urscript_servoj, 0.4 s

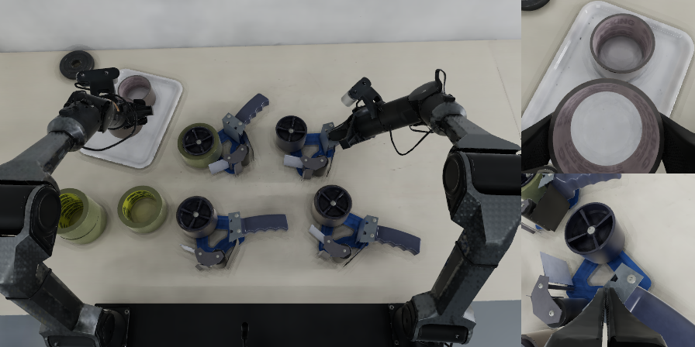R joints -4 119 -74 53 58 -81, 405 -182 82, 12 64 -75, 72 -58 -38, 2. L joints -4 109 -69 19 26 -24, 458 310 98, 49 12 -86, 13 -99 -6, 82. Camera -4 -14 850, 38 1 -93, -2 -100 -1
servoj([-0.0762, 2.0701, -1.2918, 0.9302, 1.0134, -1.4212]) # right
rq_move(249) # right
servoj([-0.0615, 1.9024, -1.2007, 0.3344, 0.4486, -0.4267]) # left
rq_move(44) # left

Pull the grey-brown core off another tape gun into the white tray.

servoj([-0.0701, 2.0802, -1.2832, 0.9104, 1.0017, -1.4101]) # right
servoj([0.0094, 2.0014, -1.1452, 0.4048, 0.2840, -0.4803]) # left
rq_move(70) # left
